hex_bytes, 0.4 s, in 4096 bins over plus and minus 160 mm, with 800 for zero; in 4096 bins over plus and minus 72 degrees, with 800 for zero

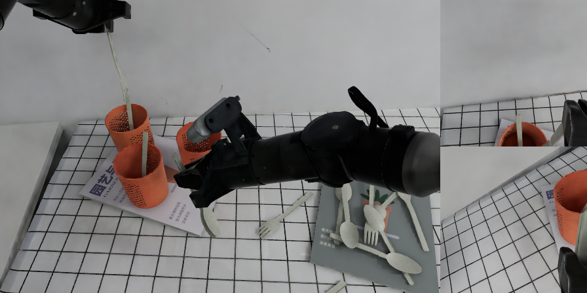R -66 381 288, -81 52 26, 44 25 86, 9. L -204 255 519, 11 66 74, 99 -3 -12, 1. Camera 580, -3 74 67, 100 4 0

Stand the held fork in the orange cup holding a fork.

800800800800800800FFF6C676AA2F801797805FFF
